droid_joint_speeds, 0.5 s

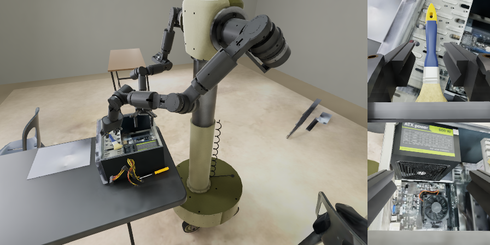R joints -79 75 58 -95 47 67 -67, 414 -48 219, 16 62 -77, 98 0 20, 78. L joints -129 -104 150 -45 -42 46 26, 599 -36 225, 19 -54 -82, -94 -33 0, 35. Torso joints 370. Base. Camera 500 887 876, -28 -78 -56, -94 34 0

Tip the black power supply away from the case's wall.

[0.00, 0.00, 0.00, 0.00, 0.00, 0.00, 0.00, 0.00, 0.02, 0.01, 0.02, -0.05, -0.01, 0.03, 0.02, 0.54, 0.000, 0.000, 0.000, 0.000]
